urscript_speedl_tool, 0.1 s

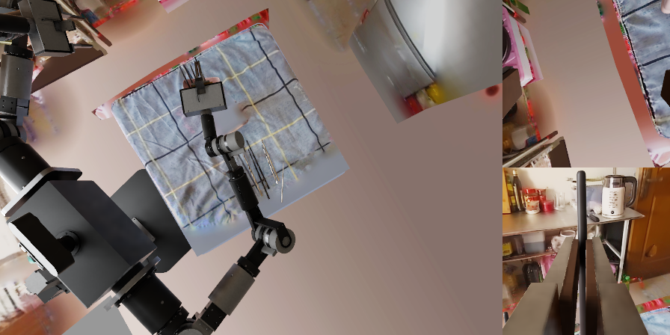R -185 1069 384, -19 12 97, 98 0 19, 3. L -520 972 453, 39 87 30, 21 24 -95, 74. Camera 1387, 0 100 4, 100 0 0

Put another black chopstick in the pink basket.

speedl(in_tool([-0.156, -0.003, 0.022, 0.00, 0.00, 0.00]), a=5) # right
rq_move(255) # right
speedl(in_tool([0.000, 0.000, 0.000, 0.00, 0.00, 0.00]), a=5) # left
rq_move(0) # left
